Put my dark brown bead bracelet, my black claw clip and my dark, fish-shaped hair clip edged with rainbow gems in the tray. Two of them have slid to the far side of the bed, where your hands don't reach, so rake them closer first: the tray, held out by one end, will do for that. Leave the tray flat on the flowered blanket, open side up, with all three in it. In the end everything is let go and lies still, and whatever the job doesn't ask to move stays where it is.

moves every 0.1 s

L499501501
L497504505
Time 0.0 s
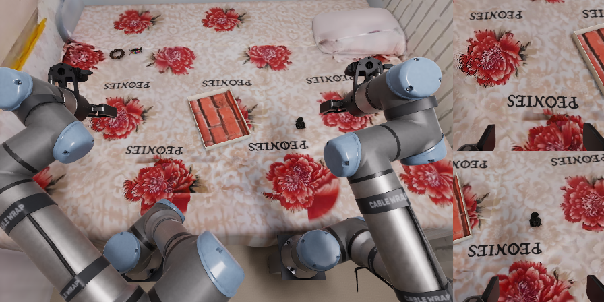C561 R586647366502589546600498499088 L401647364500588548600500501087

L495508510499499501500
L492514518
L489520526498498502500
L487527535498498503500
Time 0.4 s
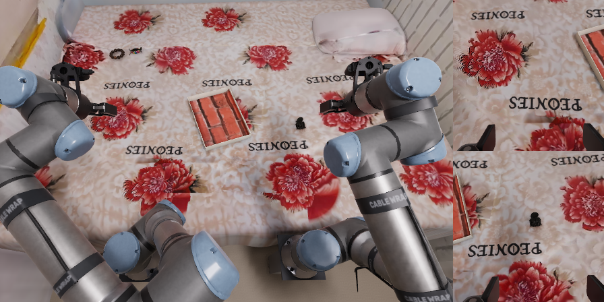C561 R586647366502589546600498499088 L400649367499588547600501501087

L488534543498497504500
L490540551498496505500
L495547559499496505500
L501554565499495506500
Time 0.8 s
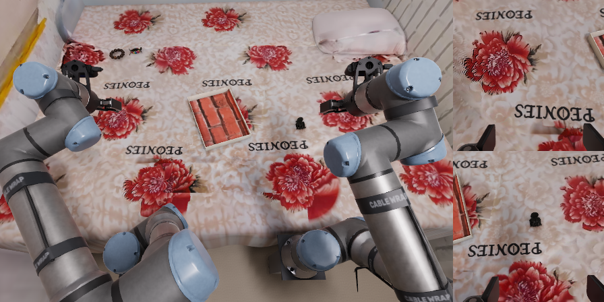C561 R586647366502589546600498499088 L397659379494589546600505504087

L509560569501494506500
L519566571502494506500
L529570572504493506500
L541574570506493506500
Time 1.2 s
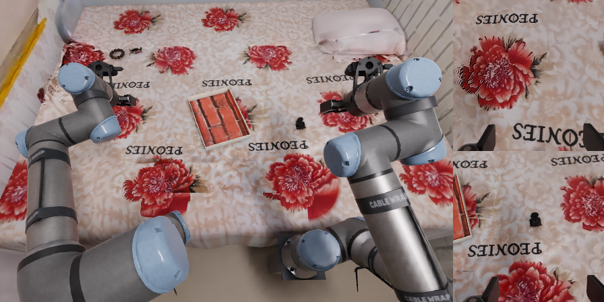C561 R586647366502589546600498499088 L400674396487588546599510509087

L552577565507493506500
L562579559509492505500
L572580550511492504500
L579580540512492503500
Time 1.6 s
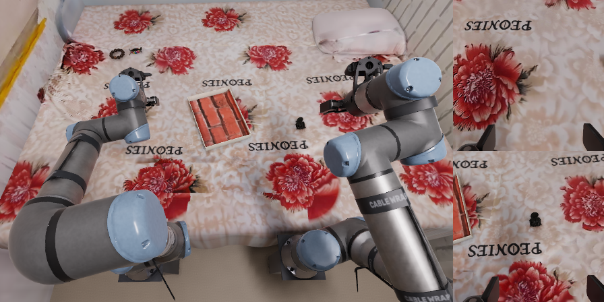C561 R586647366502589546600498499088 L413692411480583551598514516087

L584578529514493502500
L587575518515493501500
L588572506516493500500
L587567496516494498500
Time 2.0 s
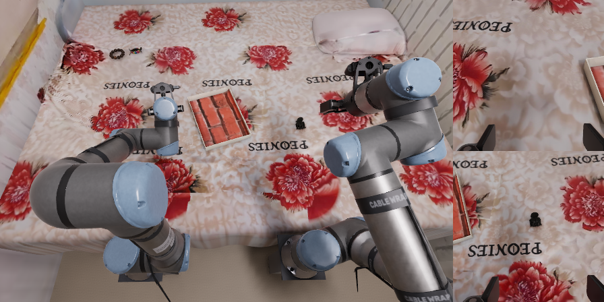C561 R586647366502589546600498499088 L434710417475576560596512524087

L583562486516494497500
L578556478516495496500
L571550472515495495500
L564544469514496495500
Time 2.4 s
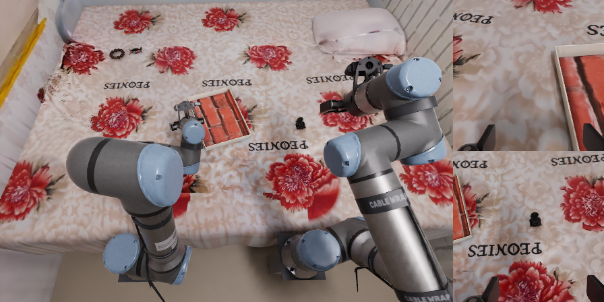C561 R586647366502589546600498499088 L451723414475570567596507529087

L555538467513496494500
L547533468512497495500
L538527470510498495500
L529521475508498496500
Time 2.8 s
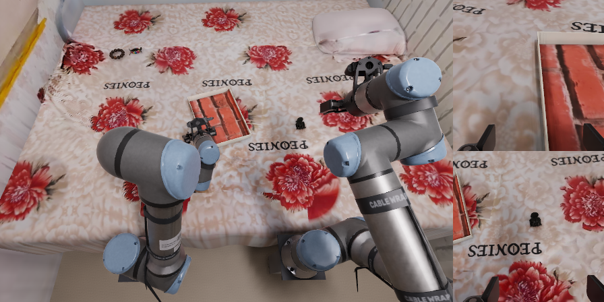C561 R586647366502589546600498499088 L465732406476563574595499532087

L520515481506499497500
L513509487504499498500
L507506493
L504503496
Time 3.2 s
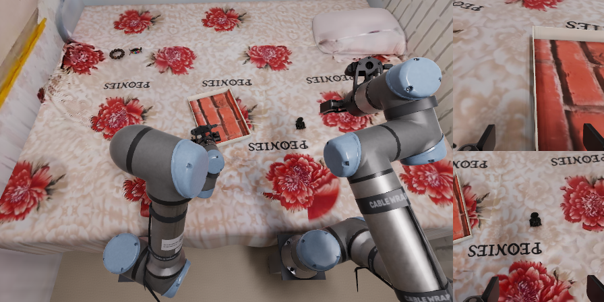C561 R586647366502589546600498499088 L469734402476560576594495533087

L502502498
L501502499
L500501499
hold
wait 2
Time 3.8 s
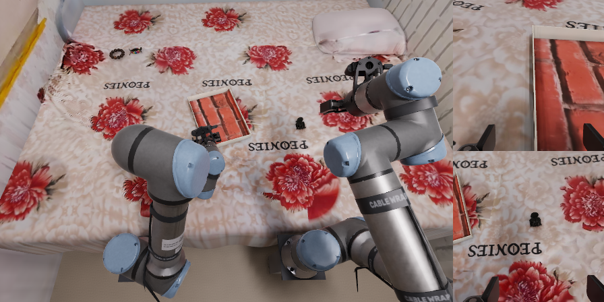C561 R586647366502589546600498499088 L469735402476560577594495533087

L499505501500500500484
L499509502500500500484
L499513503500500500469
L499515504500500500469
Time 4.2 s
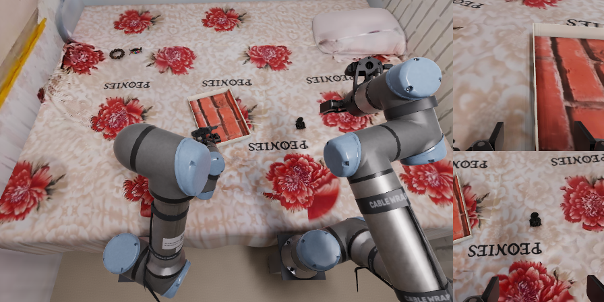C561 R586647366502589546600498499088 L469736402476560577594495533073

L499516505500500500468
L498517505500500500469
L498517505500500500467
L498517505500500500469
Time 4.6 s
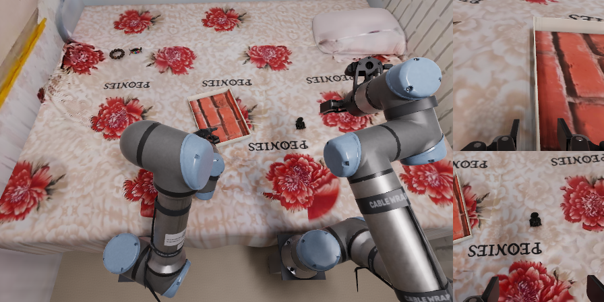C561 R586647366502589546600498499088 L469740403476560576594495533042

L499515504500500500483
L499512504500500500485
L499509503
L499506503
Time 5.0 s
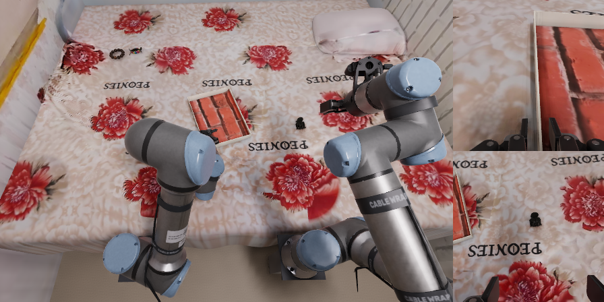C561 R586647366502589546600498499088 L468744403476560576594495533025

L500503502500500500475
L500502502500500500475
L500500502500500500475
hold
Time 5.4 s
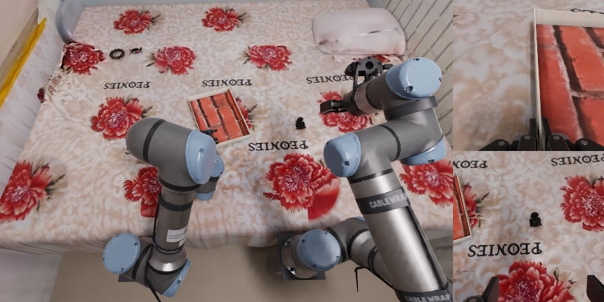C561 R586647366502589546600498499088 L468745404476560576594495533009

L500500501500500500491
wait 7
L500487500
L499474501
L494458509502497495496
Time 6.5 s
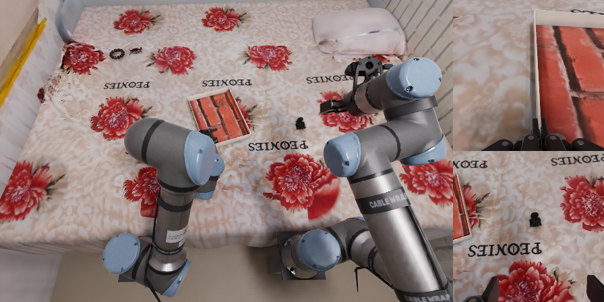C561 R586647366502589546600498499088 L468743404476560576594496533004

L488445517503493491496
L481439527505489486496
L476437534506486482496
L474436540507484480496
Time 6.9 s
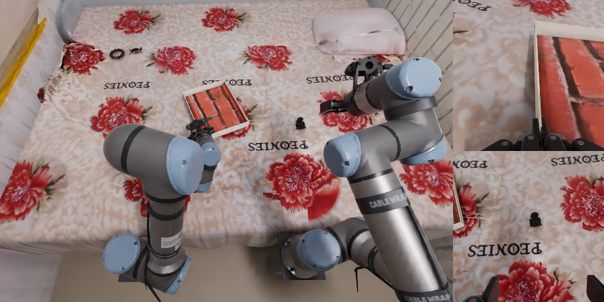C561 R586647366502589546600498499088 L465732408476560576591488539004

L472437542507484478496
L472439542507484479496
L472441541507484479496
L479455531506488484496
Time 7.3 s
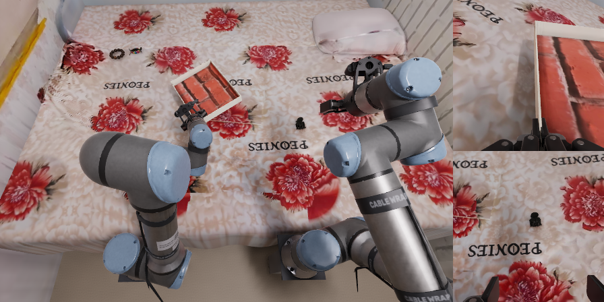C561 R586647366502589546600498499088 L459718418476561576582470549004

L485468521504492489496
L492480512503495494496
L496488506502497497496
L498493503
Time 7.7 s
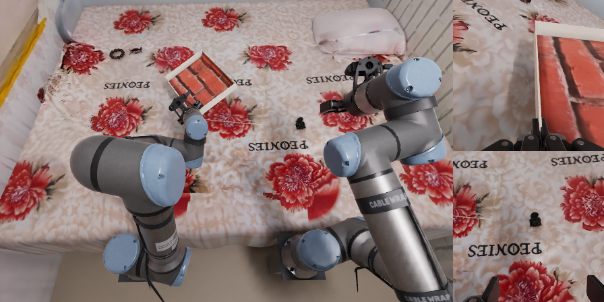C561 R586647366502589546600498499088 L455711423476560576575462554004

L499495502
L499496501
L500498500
hold
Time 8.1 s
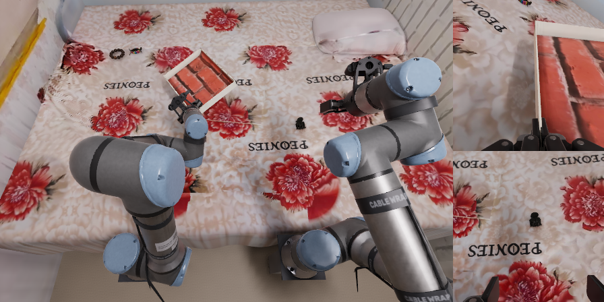C561 R586647366502589546600498499088 L455710424476560576575461554004

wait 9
L500500502
L499499507501499498496
L499498515502497495496
L498495526504494491496
L496493537506492487496
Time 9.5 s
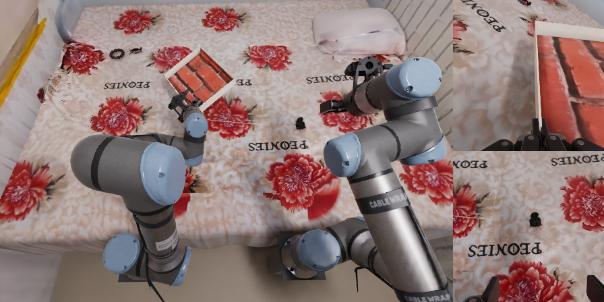C561 R586647366502589546600498499088 L455709426477559577572457555004

L495491548507489484496
L493489559509487480496
L491487568511485477496
L488486576513483474496
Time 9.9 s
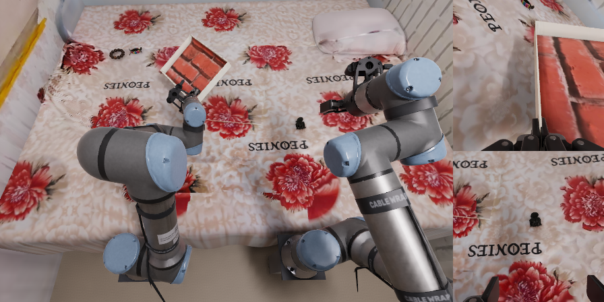C561 R586647366502589546600498499088 L454707439478557579559443558004

L484485583514482471496
L480484589515480468496
L475483594516479465496
L471482598517479463496
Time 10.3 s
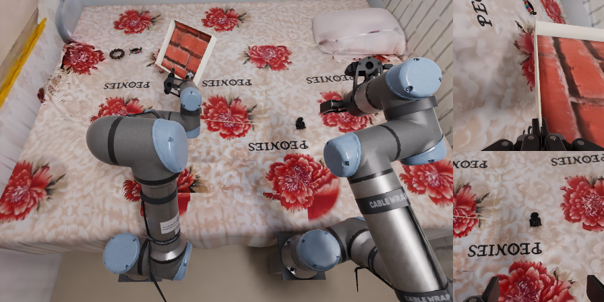C561 R586647366502589546600498499088 L450703460479553582532424557004

L466482600518478461496
L461482601519478460496
L456483600520478458496
L451483598520479457496
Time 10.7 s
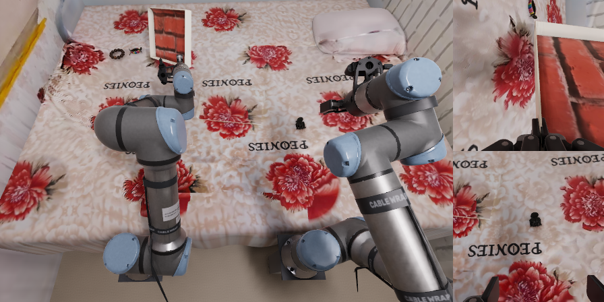C561 R586647366502589546600498499088 L442699484480546586495412546004

L447484595521480456496
L443485591521480456496
L439485587521481456496
L436486581520482456496
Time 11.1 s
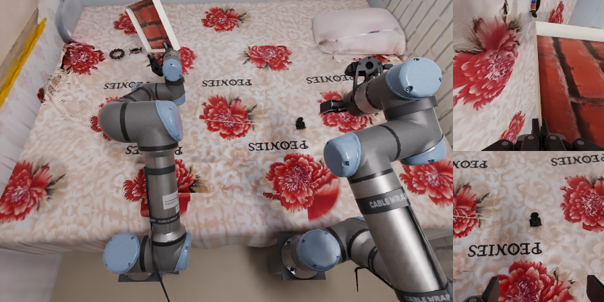C561 R586647366502589546600498499088 L429695506481538591456414527004

L434487575520484456496
L432488569520485457496
L432489562520486458496
L432490555519488459496
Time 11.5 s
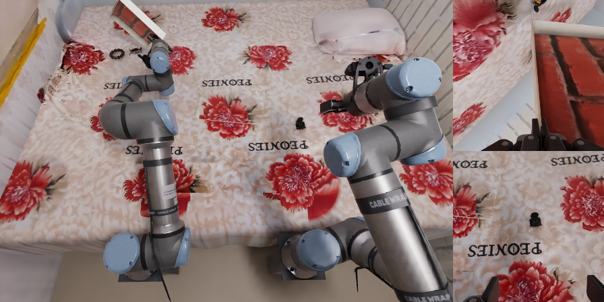C561 R586647366502589546600498499088 L413692524481529594426433506004

L433491548519489461496
L435492541518490462496
L438493534517492464496
L441493528516493467496
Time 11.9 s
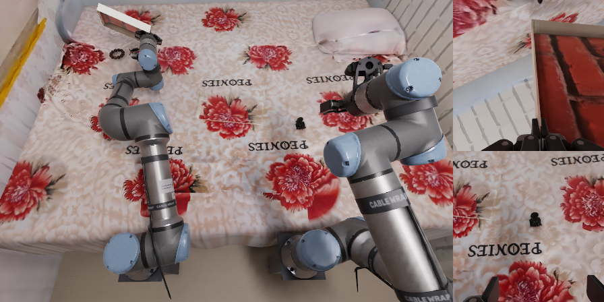C561 R586647366502589546600498499088 L398690534481521596409460491004

L445494523515494469496
L450495518513495472496
L455496514512496475496
L461497511510497479496
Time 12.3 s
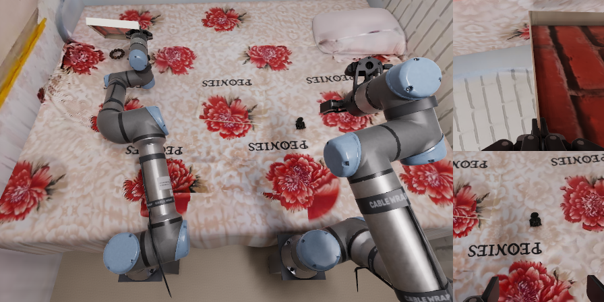C561 R586647366502589546600498499088 L386689539481514597403484483004

L467497508509497482496
L473498506507498486496
L480498504505498490496
L487499502503499494496
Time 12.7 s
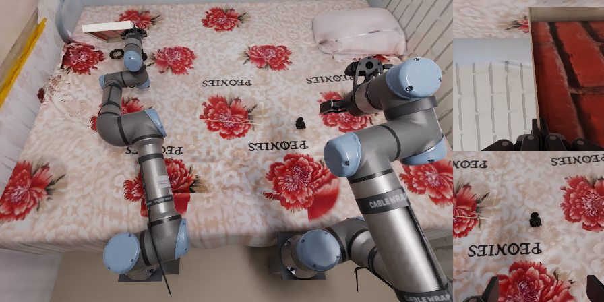C561 R586647366502589546600498499088 L380689541481510598402498481004

L492500501501499497496
L495500500
L497500500
L497500500
L498500500
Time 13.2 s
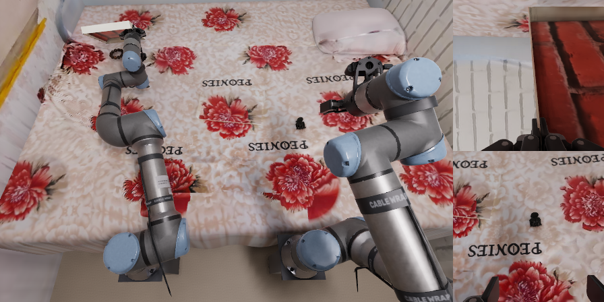C561 R586647366502589546600498499088 L378689541480510598402500480004

hold
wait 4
L500505499501501500496
L500509499
L499513498502502500496
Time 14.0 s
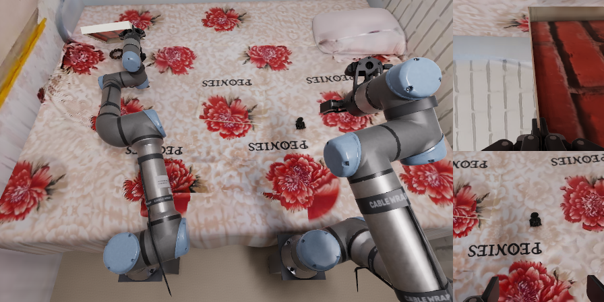C561 R586647366502589546600498499088 L378689541481510598402500480004

L499517498
L499519497502502501496
L498520497
L498520497502502501496
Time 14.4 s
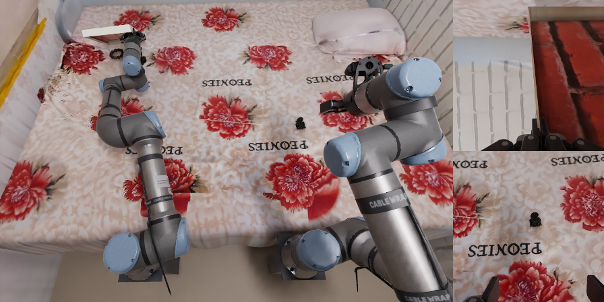C561 R586647366502589546600498499088 L378693540482508598402500482004

L498520497
L499519496
L500517494
L501513489
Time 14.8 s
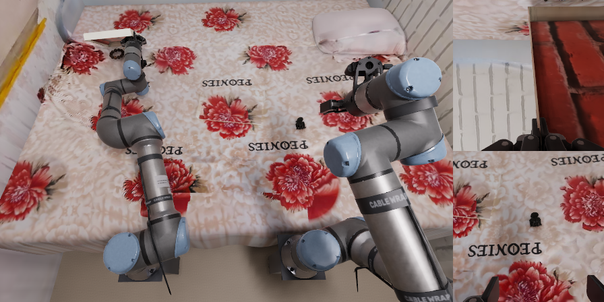C561 R586647366502589546600498499088 L377698539483507598401499483004

L502509484
L503503480
L503496477
L504495476
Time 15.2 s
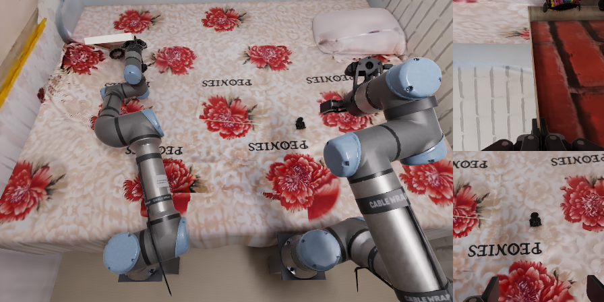C561 R586647366502589546600498499088 L377701536483508598401499483004

L504495475
L504495475
L503495475
L503495475
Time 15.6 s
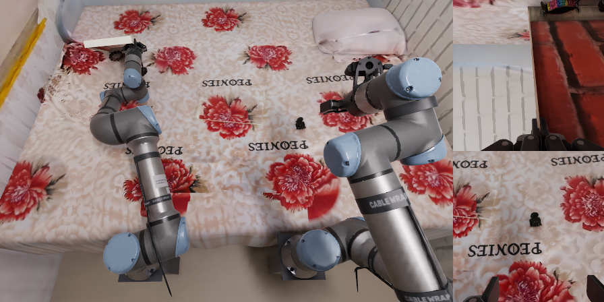C561 R586647366502589546600498499088 L378701529483508598401499483004

L503495475
L503495475
L504495475
L504495475
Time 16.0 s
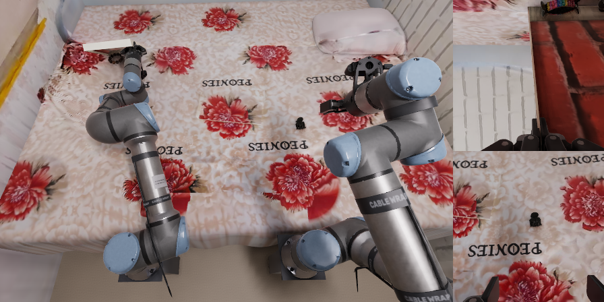C561 R586647366502589546600498499088 L379701524483508598401499483004

L504495475
L503495474
L503495475
L503495475
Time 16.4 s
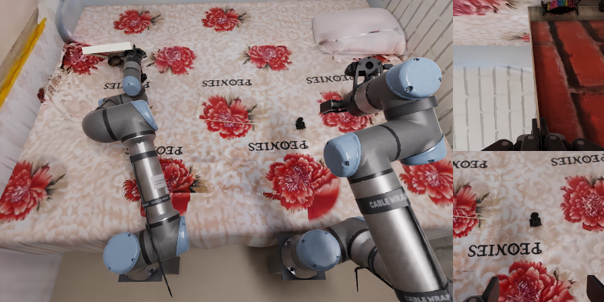C561 R586647366502589546600498499088 L380701518483508598401499483004

L503495475
L503495475
L504495475
L504495475
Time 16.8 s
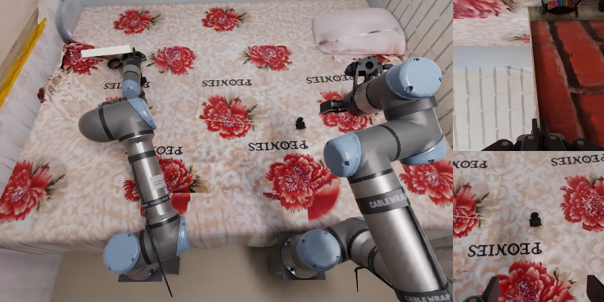C561 R586647366502589546600498499088 L380701512483507598401499483004

L504495475
L504495475
L503495475
L503495475
